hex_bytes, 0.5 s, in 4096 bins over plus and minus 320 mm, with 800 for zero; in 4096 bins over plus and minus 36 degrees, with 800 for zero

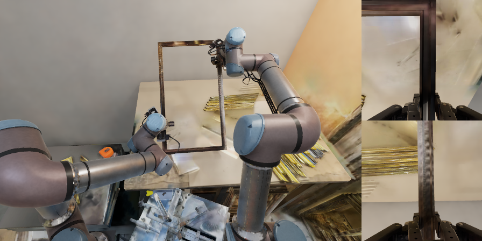R 224 550 927, -2 79 61, -100 -1 -3, 27. L -116 763 636, -1 79 61, -100 1 -4, 27. Camera 940, -1 75 66, 100 2 0

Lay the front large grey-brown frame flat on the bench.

87684087C8108BE7F8FF98708428018018BE7FBFF9
